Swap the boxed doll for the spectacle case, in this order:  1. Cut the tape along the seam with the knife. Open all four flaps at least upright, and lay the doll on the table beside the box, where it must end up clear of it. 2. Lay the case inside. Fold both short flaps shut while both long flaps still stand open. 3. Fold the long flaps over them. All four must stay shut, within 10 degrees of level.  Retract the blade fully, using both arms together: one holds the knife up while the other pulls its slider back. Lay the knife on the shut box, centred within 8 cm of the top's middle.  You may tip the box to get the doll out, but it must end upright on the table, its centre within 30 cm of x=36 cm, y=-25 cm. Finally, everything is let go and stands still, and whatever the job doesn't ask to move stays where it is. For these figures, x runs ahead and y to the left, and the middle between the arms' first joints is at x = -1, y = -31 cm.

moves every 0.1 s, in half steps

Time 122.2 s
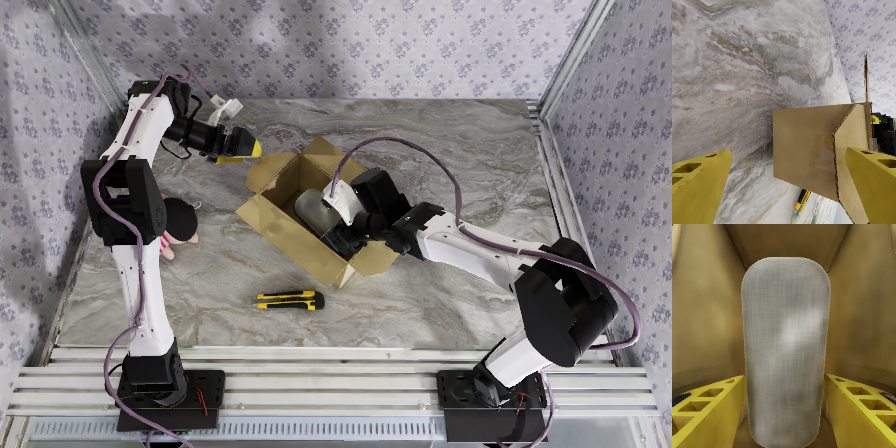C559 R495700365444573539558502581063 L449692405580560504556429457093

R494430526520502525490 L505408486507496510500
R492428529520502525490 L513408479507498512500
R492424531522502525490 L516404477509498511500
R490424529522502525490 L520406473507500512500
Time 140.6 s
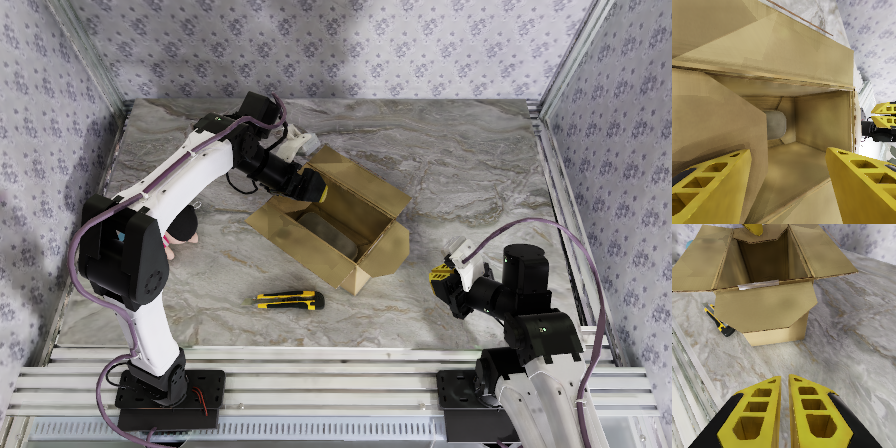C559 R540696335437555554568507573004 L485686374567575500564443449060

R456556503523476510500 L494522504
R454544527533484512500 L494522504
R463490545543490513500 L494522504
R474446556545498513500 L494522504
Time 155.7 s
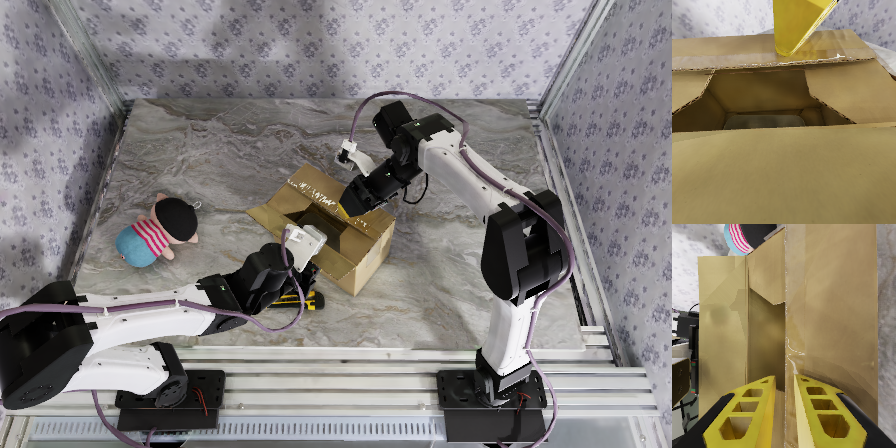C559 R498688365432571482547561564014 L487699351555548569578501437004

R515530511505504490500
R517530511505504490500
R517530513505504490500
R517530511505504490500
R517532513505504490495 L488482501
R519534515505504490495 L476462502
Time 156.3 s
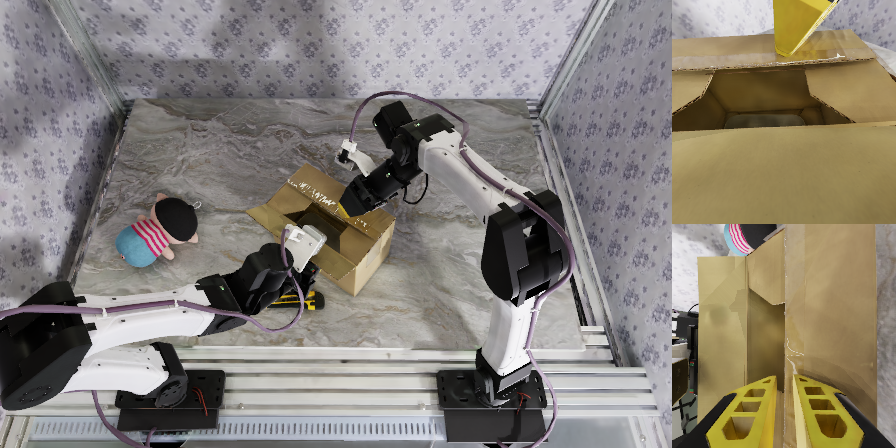C559 R498688366432571482547561564010 L486698351554548569578501438004

R521534517505504490495 L468446500498500500500
R521534517503504490500 L466442500
R521532515503504490500 L474440500494504504500
R519530513503504490500 L476438500494506504500
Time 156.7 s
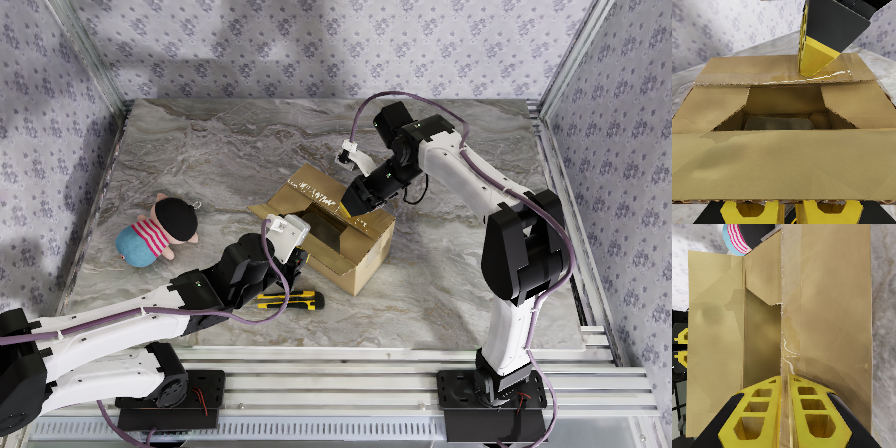C559 R498688366432571483546560565003 L480689352553547571580501440004

R519530513501504490500 L481442509494508504500
R519530513501504490500 L485450519494508504500
R519530513501504490500 L495466516494508504500
R519530513501504490500 L506476506496510502500
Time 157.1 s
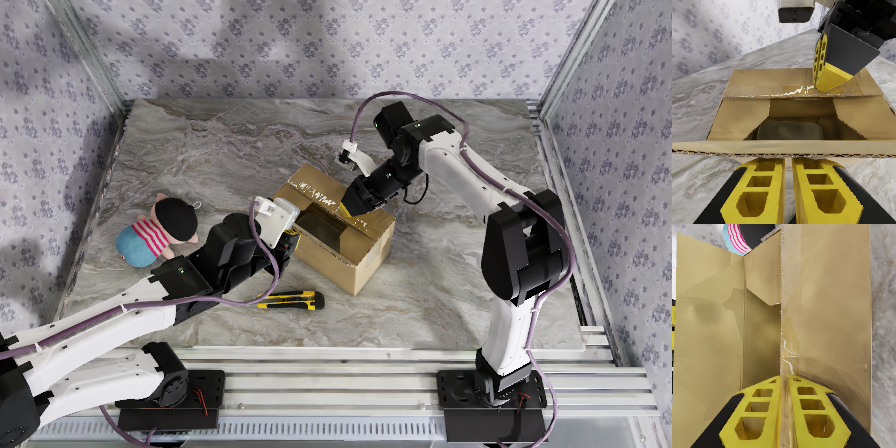C559 R499689366432571483546560565003 L476683355551549571581501441004

R519530511501504490500 L514486499498510500500
R517528511501504490500 L514488499498508500500
R517528511501504490500 L512486501500508500500
R517528511501504490500 L512486501498506500500
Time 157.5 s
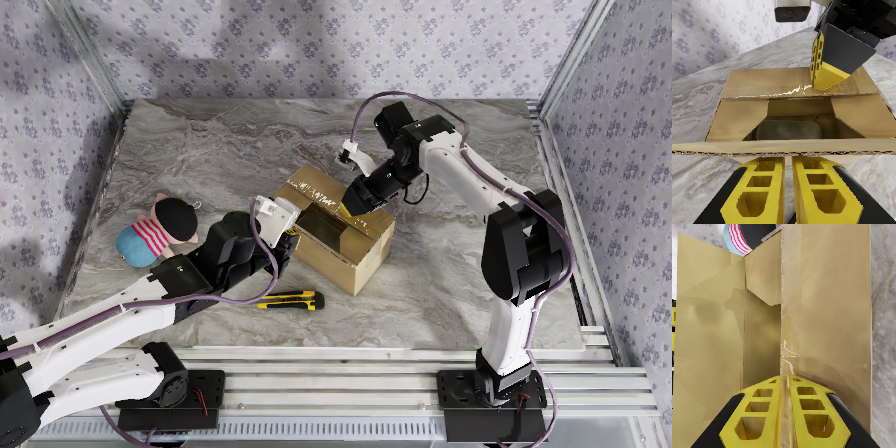C559 R499689366432571483546560565003 L476683354552550569580501439004

R517528511501504490500 L510488501
R517528511501504490500 L508492501
R517528511501504490500 L504496502
R517528511501504490500 L502498502
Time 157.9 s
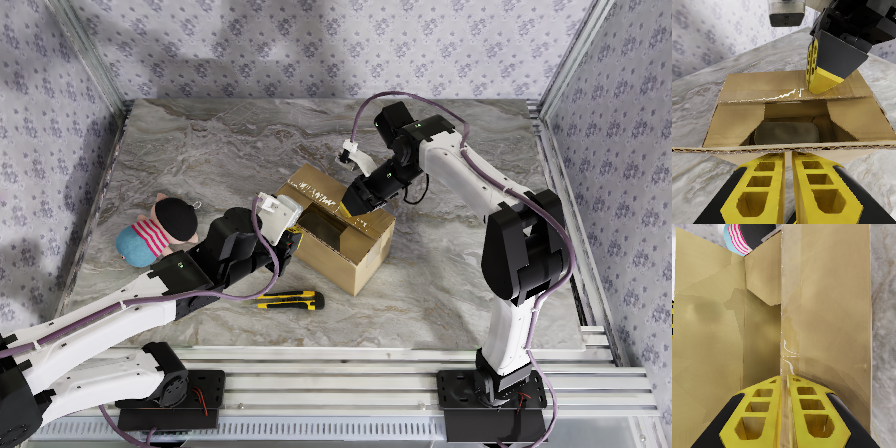C559 R499689366432571483546560565003 L477682354553551568579501438004

R517528511501504490500
R517528511501504490500
R517528511501504490500
R517528511501504490500
R517528511501504490500 L511496513
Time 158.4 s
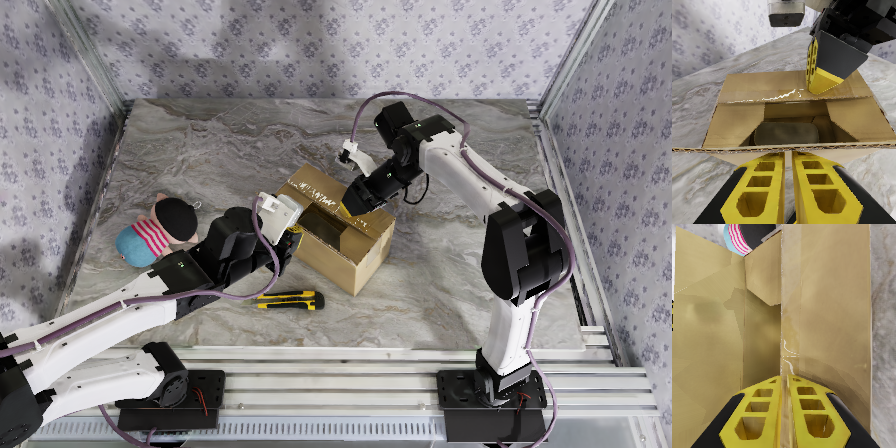C559 R499689366432571483546560565003 L477682355553551568578501438004

R517528511501504490500 L522494529
R517528511501504490500 L531496540498500502500
R517528511501504490500 L533498544
R517528511501504490500 L533500542
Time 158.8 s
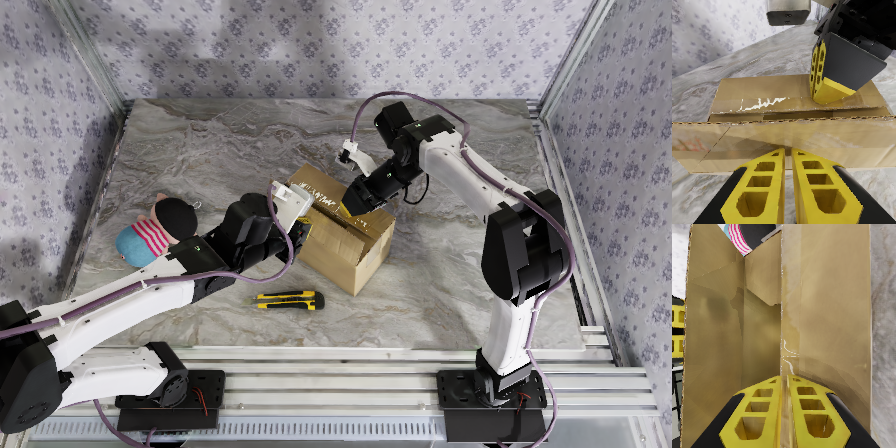C559 R499689366432571483546560565003 L481684360551555566579501438004

R517528511501504490500 L533506540
R517528511501504490500 L531514536504502496500
R517528511501504490500 L528520534504500494500
R517528511501504490500 L522524525506500494500
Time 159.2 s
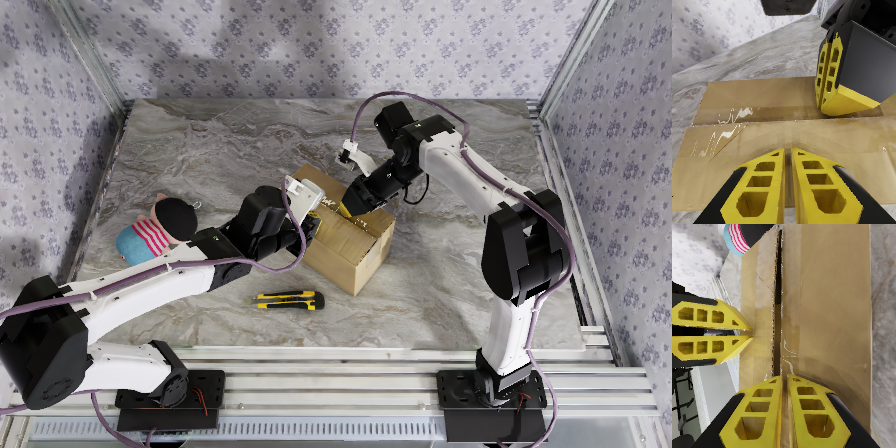C559 R499689366432571483546560565003 L485688365551556566579501438004

R517528511501504490500 L515528515506500494500
R517528511501504490500 L509534507506500494500
R517528511501504490500 L500550500
R517528511501504490500 L498548496
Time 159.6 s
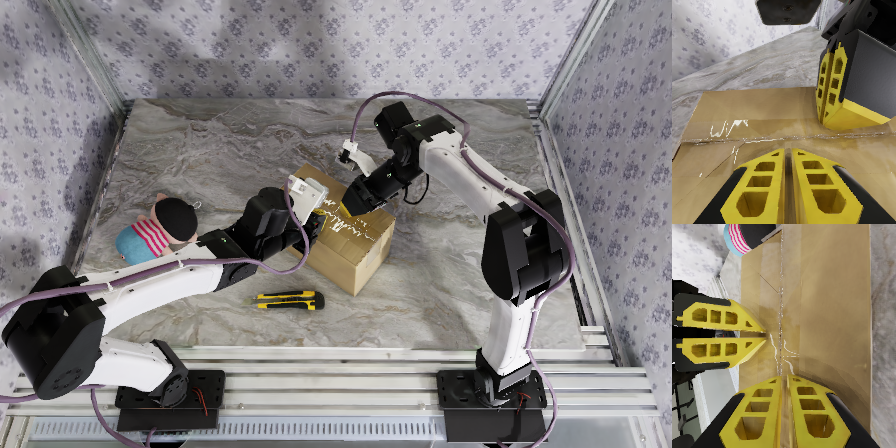C559 R499689366432571483546560565003 L488688368553550568579500438004

R517528511501504490500 L493546492
R517528511501504490500 L491548489492500507500
R517528511501504490500 L489548487493500509500
R517528511501504490500 L487548487493500509500
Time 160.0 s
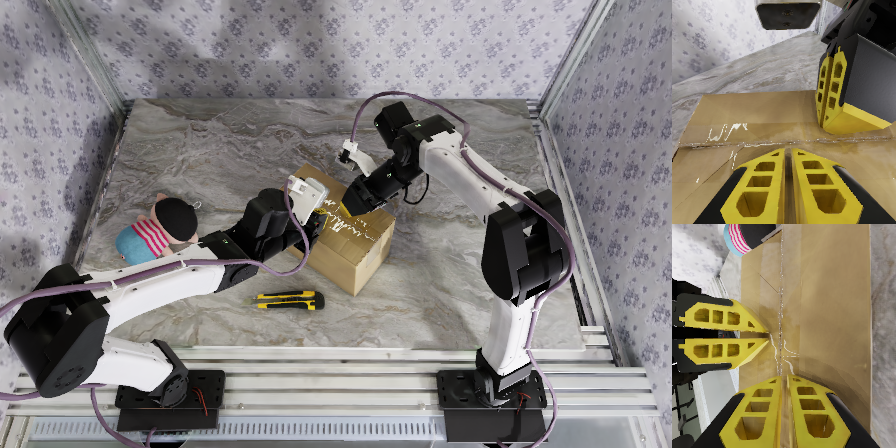C559 R499689366432571483546560565003 L488688368554548569579500438004

R517528511501504490500 L487548487493500509500
R517528511501504490500 L487548487491500509500
R517528511501504490500 L487546487489500511500
R517528511501504490500 L487546487489500511500
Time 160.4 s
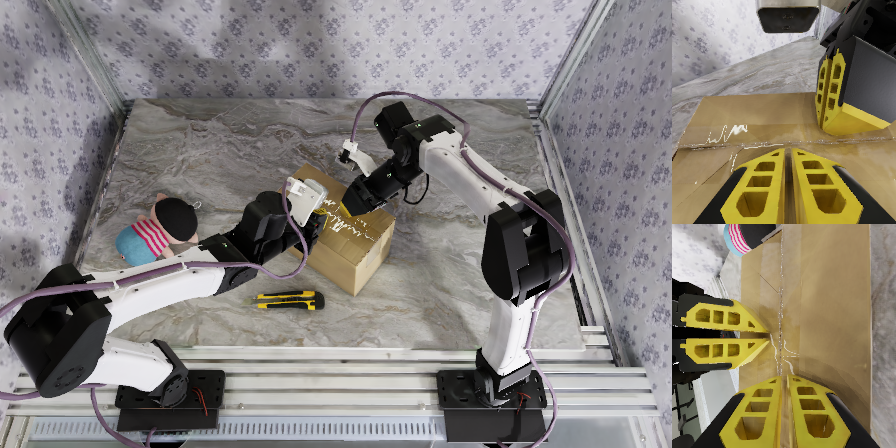C559 R499689366432571483546560565003 L488688368555546570579500438004

R517528511501504490500 L487546487487500513500
R517528511501504490500 L487546487487500513500
R517528511501504490500 L487546487487500513500
R517528511501504490500 L487546487487500513500
R525494510501504490500 L480514479487500513500
R533460512501504490500 L474484470487500513500
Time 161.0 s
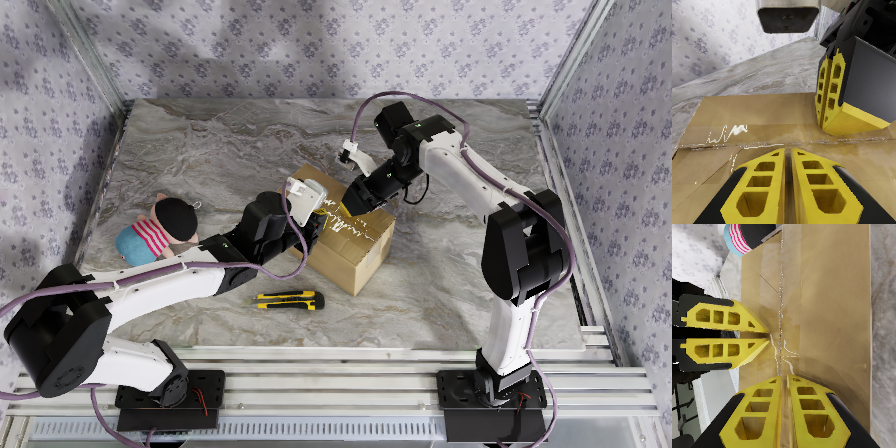C559 R499688367432572483547560565003 L488688368555546570579500438004

R561436510517498491517 L456460451487510513506
R582412500532492498517 L443442436489520513506
R603410481550484502532 L426452421493540513518
R614400466567478507523 L422460411497554508515
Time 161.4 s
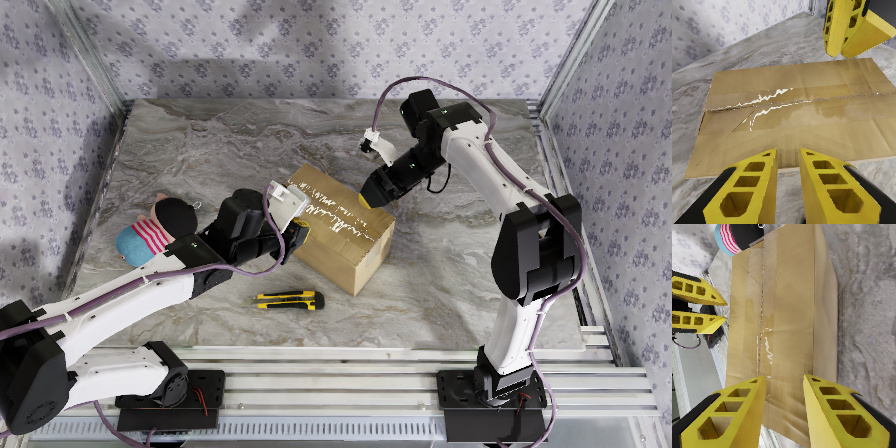C559 R512683370434575492547549573036 L477686360556557561573501432020

R617402456577472509535 L421482403498568506521
R613412458579468506524 L428508391497578508514
R610424462579466506536 L440540390495584508519
R606430462577464507524 L448554391496590506513
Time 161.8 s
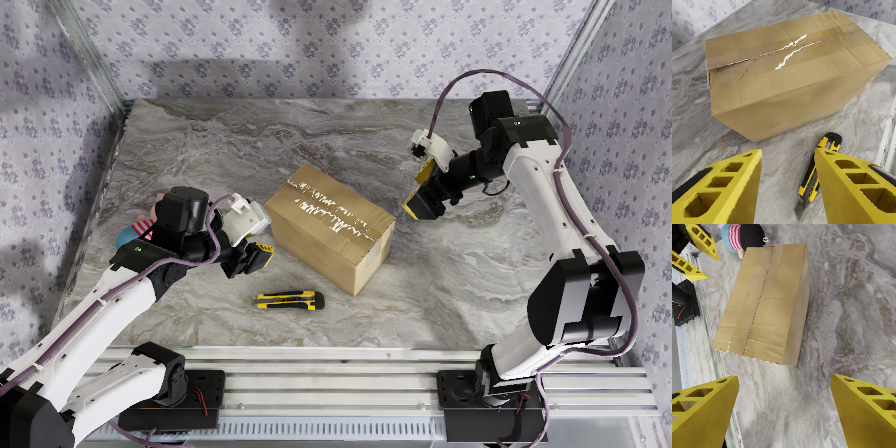C559 R533672368433573513538519590082 L461690349566563541552500415045

R564442463555470508512 L463572404498588502514
R520452467537476507500 L476580419502584498508
R488464467519480509500 L485586433504578496510
R482470469511488509500 L484586447508572495506
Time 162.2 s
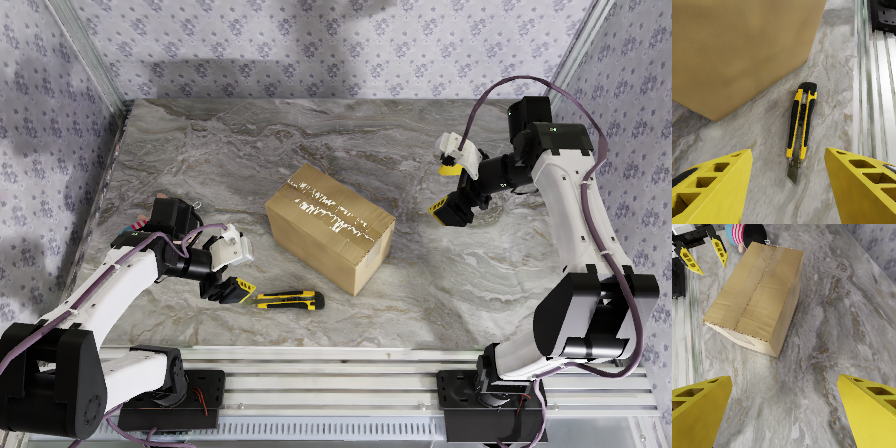C559 R540670367432570519530503595088 L453708339572568510521493402060

R484468471507492510500 L494542466514552493500
R484468473505494510500 L503504480517534491500
R486468477505496508500 L509478489517520489500
R491478485502498506500 L509476491511510489500
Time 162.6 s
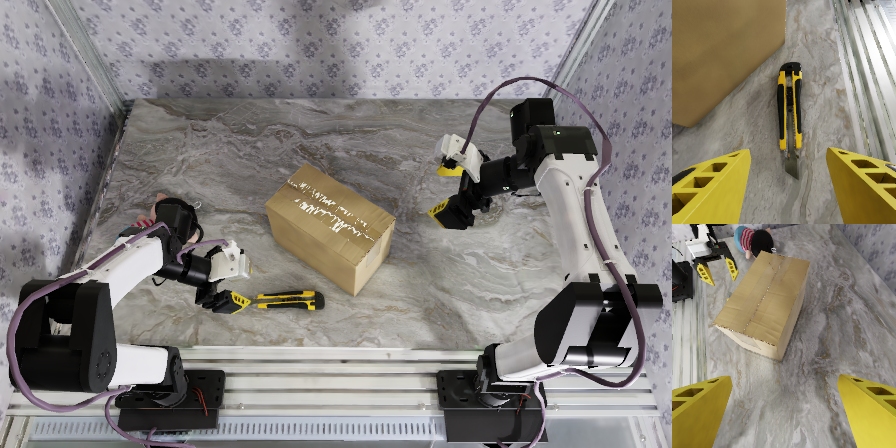C559 R539667364429568519528502596088 L452714337573568501503498400061

R493488492 L509476491505504490500
R496496498 L509476491501502490500
L508478493501502492500
L506484496
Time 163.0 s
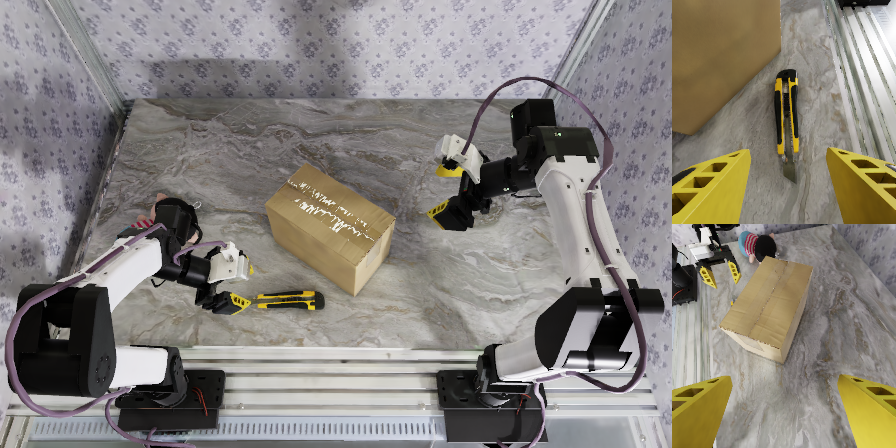C559 R538666363428567519527502596088 L453712336576566500501499400061

L502490500
L500494504
L500496506
R502500504 L498498506
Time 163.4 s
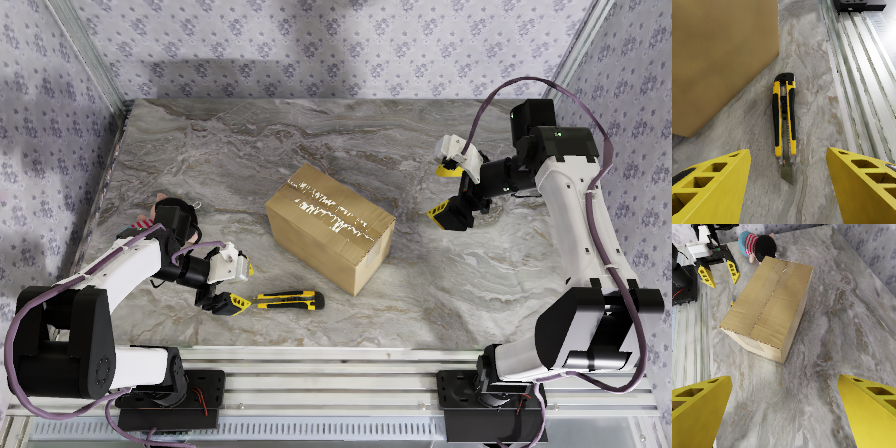C559 R538666363428567519527502596088 L453711335576565500501499400061

L498498506
L498498506
L500498506
L500498506
L500498504
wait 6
L508524501
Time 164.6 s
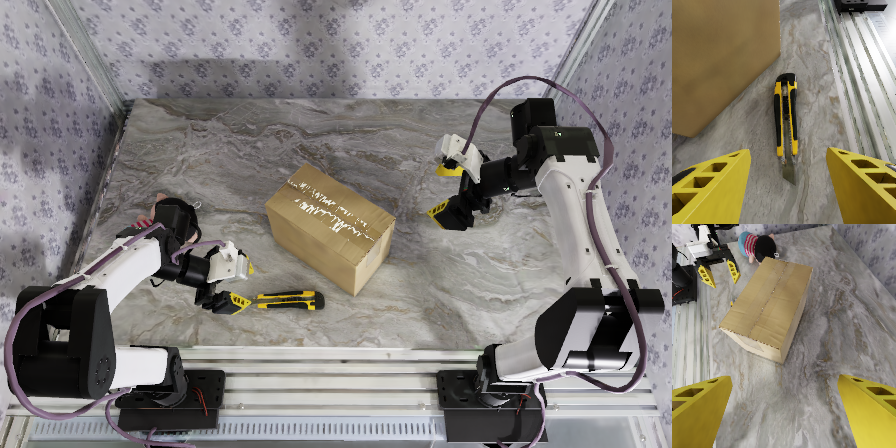C559 R538665363428567519527502596088 L453711336576565501502499400061

L518548501500498500500
L524570498
L528588492496496502500
L524586500498494502505
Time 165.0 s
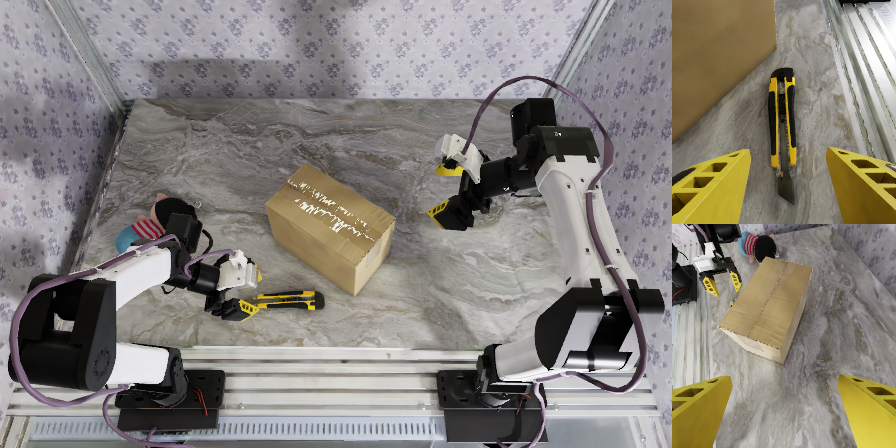C559 R538665363428567519527502596088 L457719334577564499501498400062

L519580509502492502505
L509572513504492502500
L503564510504494502500
L499544508504496504500
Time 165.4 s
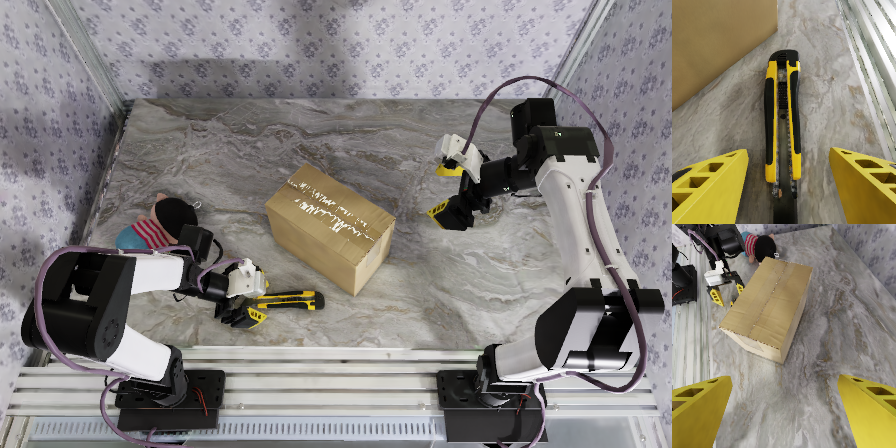C559 R538665363428567519527502596088 L459728335577564500503497400066

L498530504
L498520498
L497520492
L497522488
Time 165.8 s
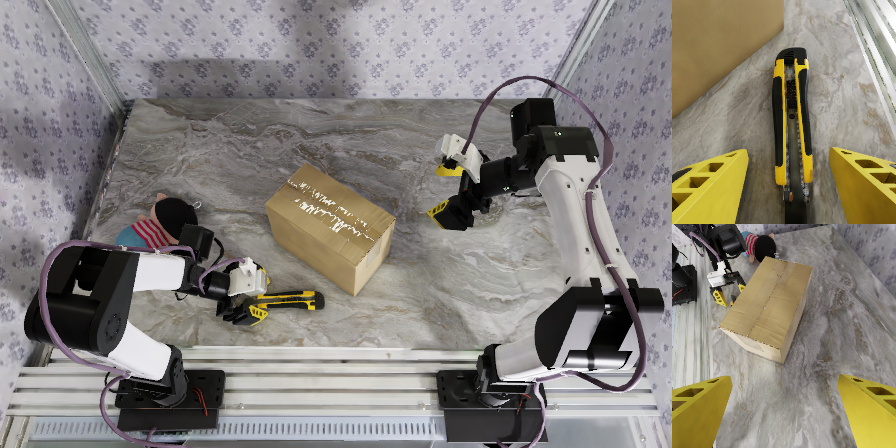C559 R538666363428567519527502596088 L459728337577564503503500400066

L497522486
L495520486
L497512490
L495512492
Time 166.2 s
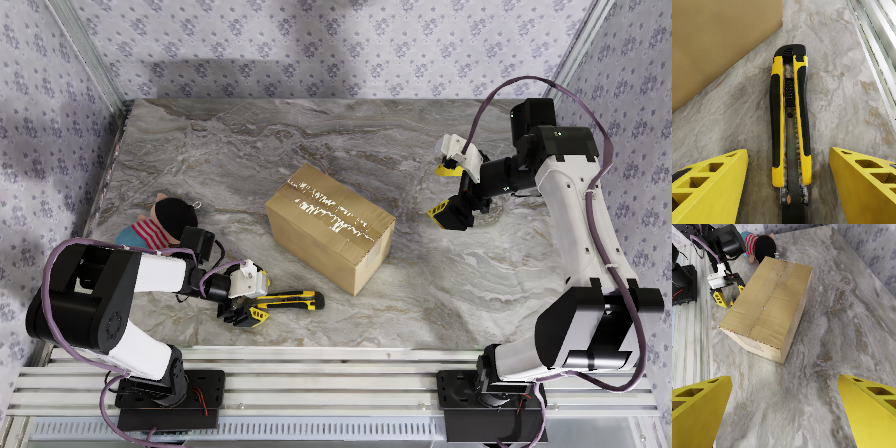C559 R538666363428567519527502596088 L459729336577564503504500400066

L495512490
L495512490496500504460
L493512490496500504460
L493512492496500504471
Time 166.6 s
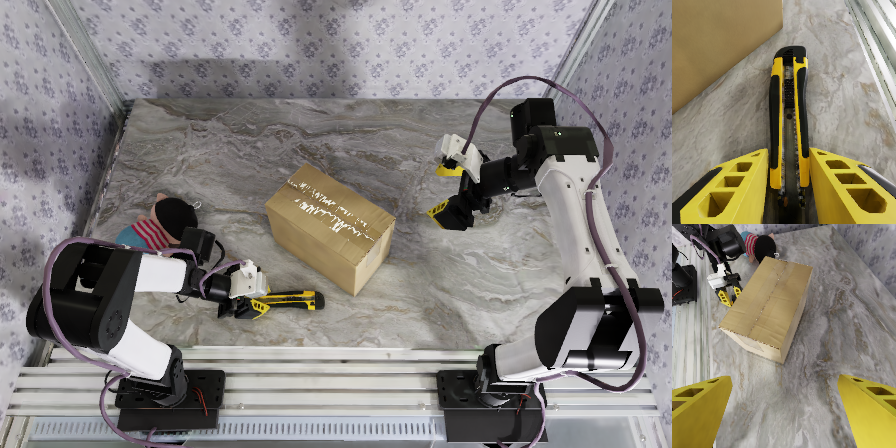C559 R538666363428567519527502596088 L460729336578563503504500400031

L493512492496500504487
L493510492496500506488
L491510493496500506488
L491472493496498506490
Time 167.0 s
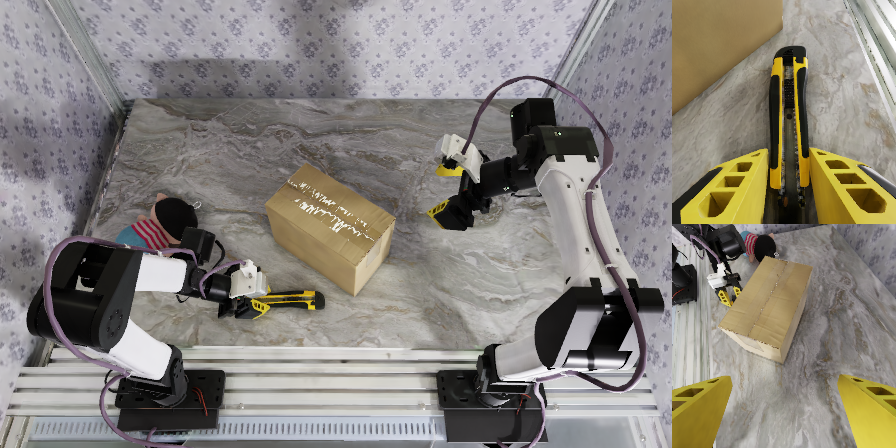C559 R538666363428567519527502596088 L460729336578563503504500400031

L489434491496498506490
L485386487496494506490
L489344493500492500490
L489326489498492496490
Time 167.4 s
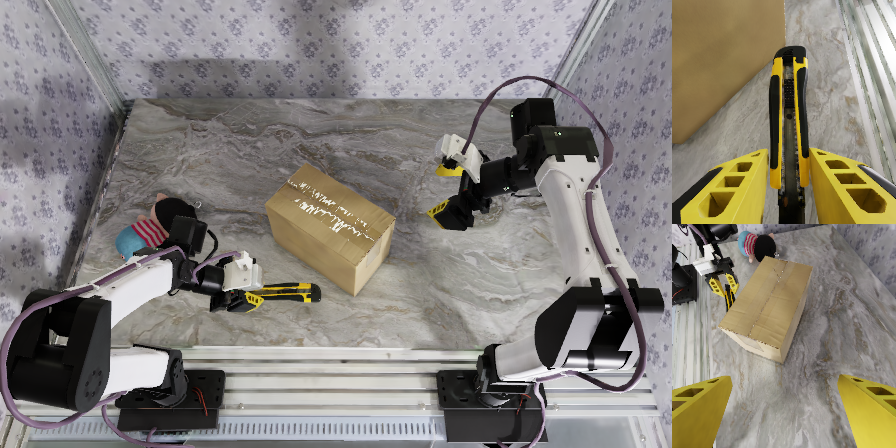C559 R538666363428567519527502596088 L458714336575566508506505400031

L486328475490490495490
L483334465484488495490
L485334461484486495490
R484496495487512493500 L516350471486480495490
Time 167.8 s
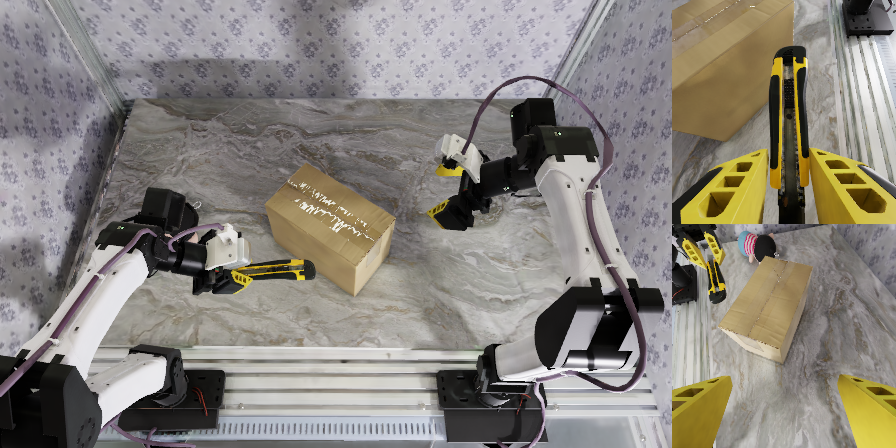C559 R538666363428567519528502596088 L456690336574567512512504401031

R467492490473526488500 L545370483487472493490
R455486485463536483500 L576412497489466493490
R453486483459544481500 L590438520493458492490
R461488485454550479500 L596448549501450492490
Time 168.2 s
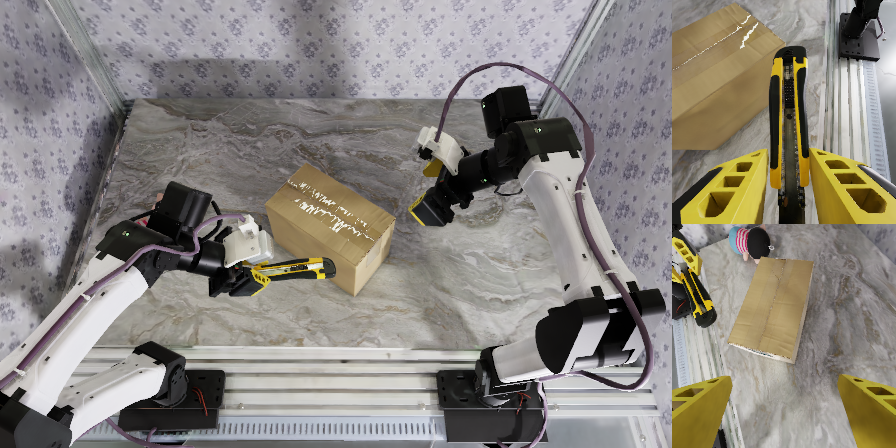C559 R530662362436575517539513591088 L467682331570571511520496402031

R463496485450554477500 L597446571509444489490
R461508485448554476505 L602444581513442487490
R457514483448554476505 L604436587517440483490
R455524487458544479500 L611422588523442478490
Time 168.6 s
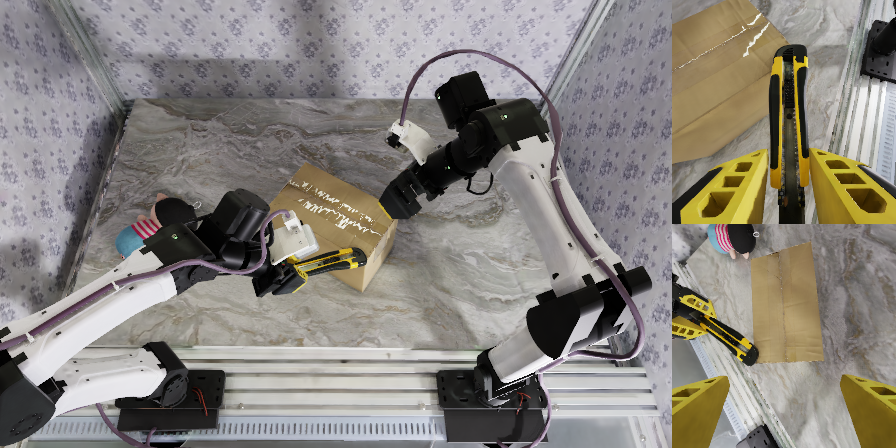C559 R520662360447584511559527576092 L482685335562575522538496408031

R455530493471536482500 L611420590523442478490
R458538499481524487500 L578420577521454478490
R456536505491516493500 L544420561520468477490
R469524510498512496500 L519420545518478477490
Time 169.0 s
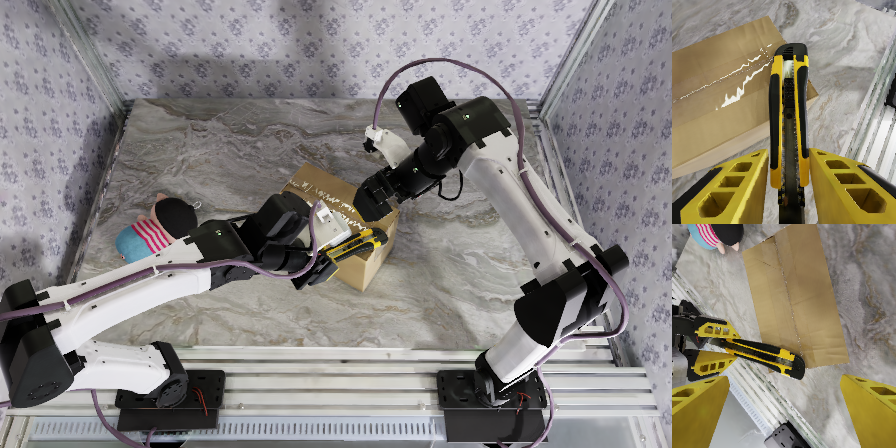C559 R513666358453588506568532566092 L492685341556576534553499415031

R483516513504508498500 L517422537518486477490
R495514512504506498500 L520422531518492477490
R497514510 L522422529518494477490
R498514506 L520428525516496477490
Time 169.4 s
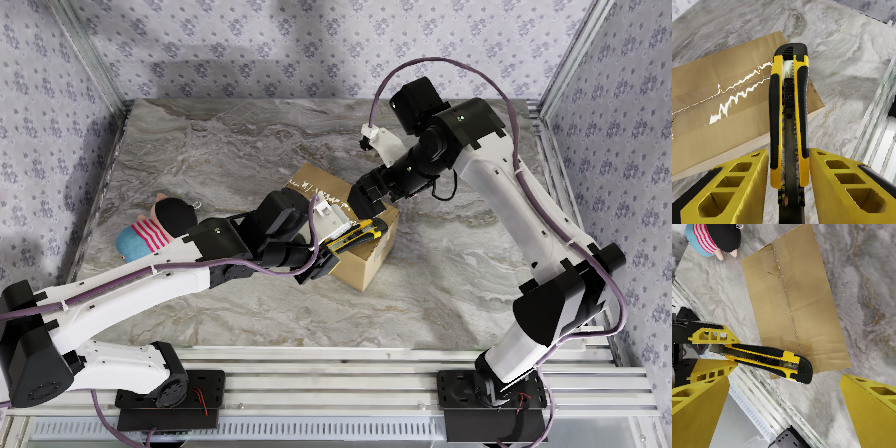C559 R512666359453588509570531564092 L493681344557573539556500417031

R498514504 L515444517513498483490
R498512502 L507466510509500489490
R498506502 L500482504506500494490
L498494502
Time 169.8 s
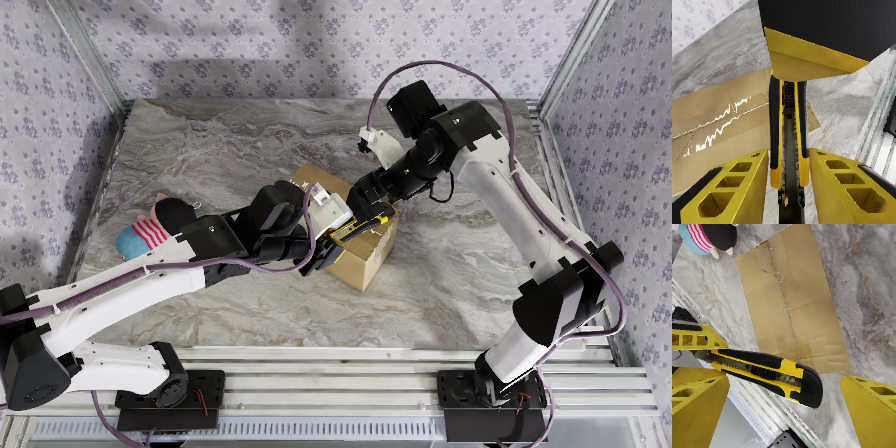C559 R512668360454588509570530564092 L495675346561566543557500418031

hold
L498508498
L498510496
L498510496
L498510496
L498508498
L498508498
L498508496
L498508496
L498508498
L498508498
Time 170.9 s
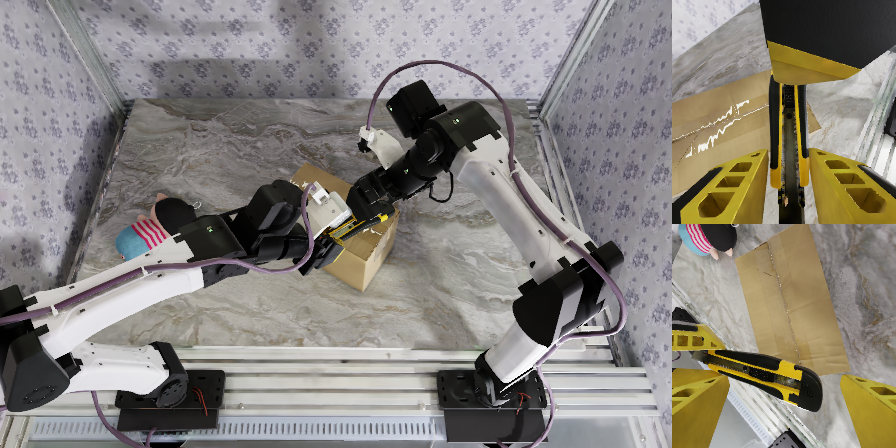C559 R512668360454588510571530564092 L495675346562566543557500418031

L498506498
L498506498
L500504498
hold
